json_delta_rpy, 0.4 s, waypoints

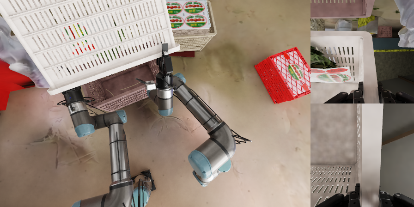R 643 -69 727, 68 -16 71, -73 -3 69, 28. L 768 378 573, 100 4 8, -4 100 0, 27. Camera 354 81 1186, 19 -9 -98, -35 -94 2

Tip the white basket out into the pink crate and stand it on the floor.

{"right": {"position": {"x": -5.5, "y": 1.2, "z": -8.0}, "rotation": {"roll": -0.1, "pitch": -3.5, "yaw": 0.0}, "grip": 0.00}, "left": {"position": {"x": 3.0, "y": 0.8, "z": 1.4}, "rotation": {"roll": -0.1, "pitch": -3.5, "yaw": 0.4}, "grip": 0.00}}
